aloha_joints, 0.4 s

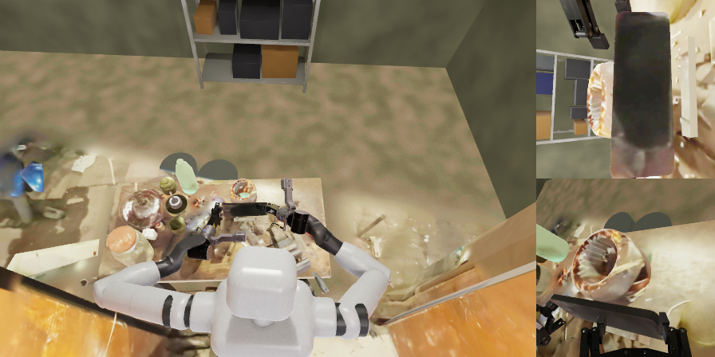R joints 41 34 -60 -103 103 22 -39, 489 23 107, 57 56 -61, 26 -82 -51, 62. L joints -27 65 68 -117 9 40 11, 472 218 80, 90 -15 -41, -42 -8 -90, 0. Camera -120 -4 1319, 53 1 -85, 5 -100 2
[-0.466, 1.140, 1.180, -2.041, 0.164, 0.690, 0.189, 0.00, 0.719, 0.597, -1.055, -1.792, 1.795, 0.380, -0.687, 0.88]

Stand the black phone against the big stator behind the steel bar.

[-0.458, 1.129, 1.187, -2.042, 0.174, 0.665, 0.205, 0.00, 0.714, 0.592, -1.058, -1.801, 1.795, 0.383, -0.668, 0.85]
